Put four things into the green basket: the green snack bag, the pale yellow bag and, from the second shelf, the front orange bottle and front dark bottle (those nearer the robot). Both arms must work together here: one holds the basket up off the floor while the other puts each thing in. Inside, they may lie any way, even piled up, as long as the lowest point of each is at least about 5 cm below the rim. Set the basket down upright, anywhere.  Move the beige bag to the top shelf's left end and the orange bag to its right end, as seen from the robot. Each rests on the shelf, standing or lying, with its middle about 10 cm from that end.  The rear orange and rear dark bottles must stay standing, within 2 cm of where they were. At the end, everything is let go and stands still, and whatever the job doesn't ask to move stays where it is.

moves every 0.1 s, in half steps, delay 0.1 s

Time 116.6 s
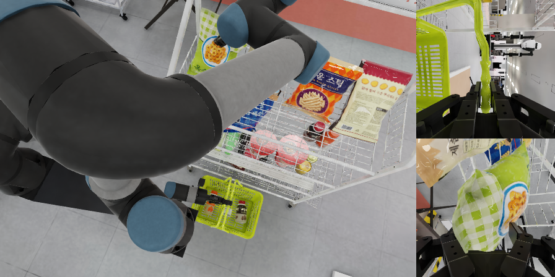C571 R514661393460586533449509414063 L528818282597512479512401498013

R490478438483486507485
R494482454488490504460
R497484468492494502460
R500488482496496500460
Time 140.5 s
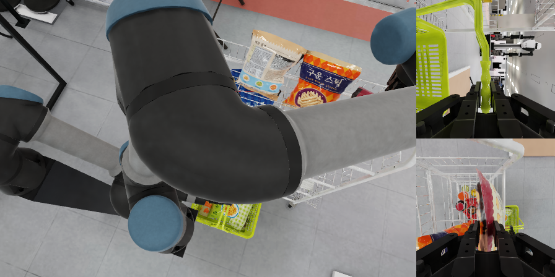C571 R609645322504599489463491407019 L528818282597512479512401498013

R338466323489542514490
R338478318488548515490
R341488315488552515490
R354518314486560516490
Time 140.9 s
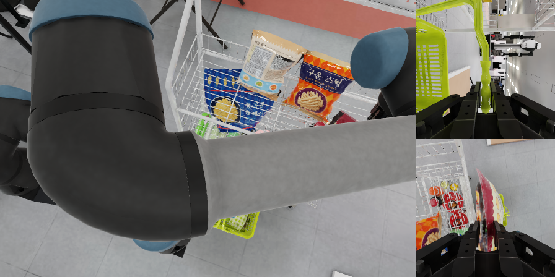C571 R590641300495599485449485415019 L528818282597512479512401498013

R366546312486566516490
R409598338487572514490
R449640362488574511490
R500674405489568506490
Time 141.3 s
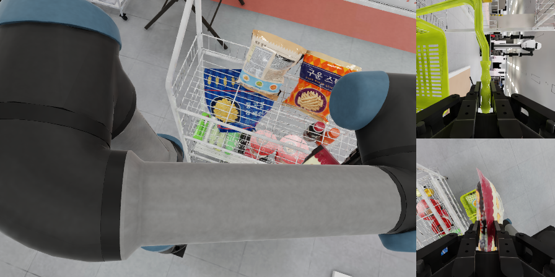C571 R575647278484597482430476432019 L528818282597512479512401498013

R539694441492562502490
R565706473493552499490
R580712494494546497490
R581718508494544497490
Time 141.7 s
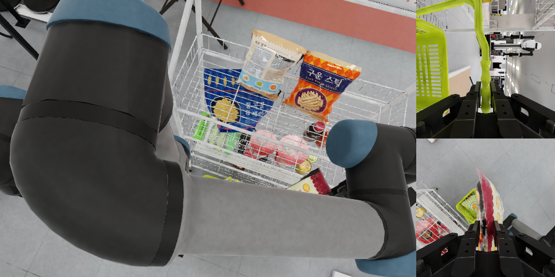C571 R578669270478596483416472454019 L528818282597512479512401498013

R577724514494542497490
R565728516495542498490
R552732518496540500490
R533736516496540500490
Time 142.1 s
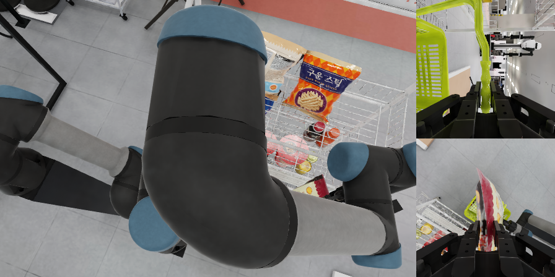C571 R588696271476596484409472471019 L528818282597512479512401498013

R521738514496540502490
R504738512496540502490
R489738510497540504490
R471736506498540505490
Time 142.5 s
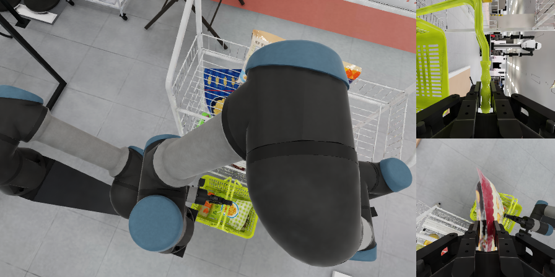C571 R591724272472595487405471487019 L528818282597512479512401498013

R458734502498540505490
R443730498499540507490
R430726496500538509490
R420722494498538510490
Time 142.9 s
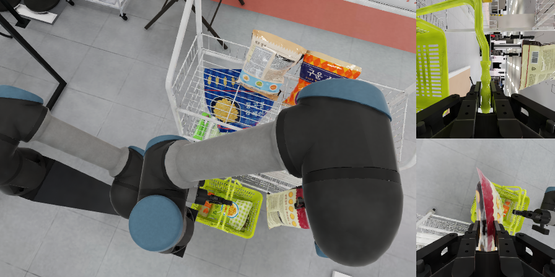C571 R587753273468594491405468503019 L528818282597512479512401498013

R415720492498538510490
R410718492499536512490
R409716493500534513490
R410698500502528517490
